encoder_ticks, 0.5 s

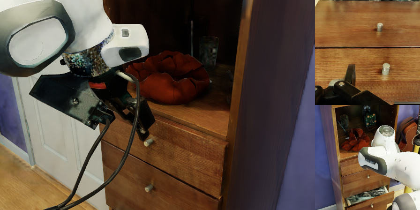R joints 4 -22 -8 -144 1 145 -10, 511 -19 -11, 37 4 -93, -9 100 1, 88. Camera 183 -435 306, 63 64 -45, 71 -70 0
2098,1793,1962,411,2064,3698,1936,88

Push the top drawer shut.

2093,1789,1969,408,2064,3696,1934,88
